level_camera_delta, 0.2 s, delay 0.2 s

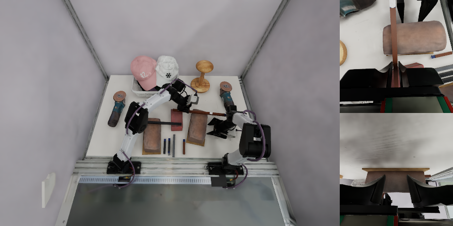R 257 927 421, -36 93 8, -22 0 -98, 65. L 113 857 527, 73 66 -17, -23 0 -97, 14. Camera 964, -1 86 51, 100 1 0

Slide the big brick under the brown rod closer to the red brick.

R502506498500500499501 L498519505499497505486
